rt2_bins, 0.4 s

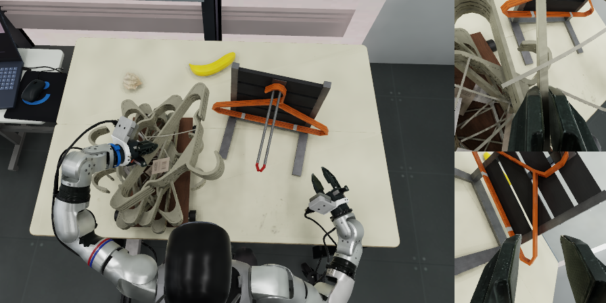R 289 -300 205, 92 39 -7, 28 -53 80, 34. L 337 150 280, 48 -64 -60, -52 -76 40, 5. Camera -11 -45 1102, 38 0 -93, 1 -100 0

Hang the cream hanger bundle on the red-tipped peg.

0 115 171 176 111 67 161 149 117 87 134 89 140 87 255
